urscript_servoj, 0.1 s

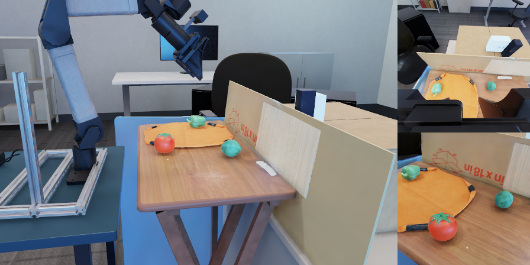R joints 20 76 80 -48 11 11, 328 92 210, 73 6 -68, 8 -100 0, 74. Camera 151 -897 317, 18 94 -28, 98 -19 1
servoj([0.3454, 1.3276, 1.3991, -0.8444, 0.1911, 0.1833])
rq_move(0)

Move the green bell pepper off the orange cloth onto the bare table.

servoj([0.4376, 1.4000, 1.3606, -0.8423, 0.2925, 0.3130])
